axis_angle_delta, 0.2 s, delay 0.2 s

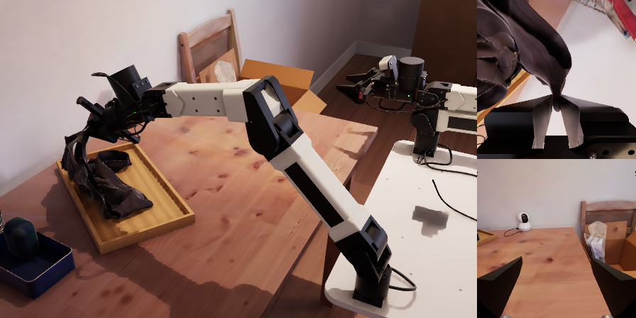R 245 -304 164, 100 -2 -6, -2 -100 -4, 88. L 675 272 176, 86 3 -50, 42 51 75, 9. Camera -82 1022 717, 38 -77 -52, -89 -45 1

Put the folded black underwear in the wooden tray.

right position: 0.0 0.0 0.0
left position: -2.5 -3.3 -1.4; rotation: -0.57 0.44 0.69 5.9; gripper: 0.0
